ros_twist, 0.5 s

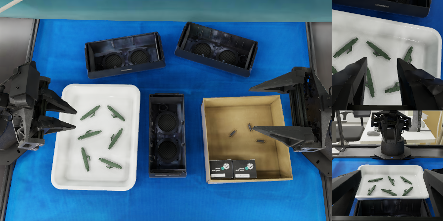R -6 -176 304, -2 100 1, 100 2 -1, 69. L -9 211 197, -1 -74 -68, -98 -13 15, 31. Camera -169 -19 823, 29 3 -96, 4 -100 -2

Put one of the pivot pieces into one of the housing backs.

right_twist: {linear: {x: 0.000, y: 0.000, z: 0.000}, angular: {x: 0.00, y: 0.00, z: 0.00}}
right_gripper: {position: 0.069}
left_twist: {linear: {x: -0.008, y: 0.040, z: -0.134}, angular: {x: 1.04, y: -0.01, z: 0.29}}
left_gripper: {position: 0.030}
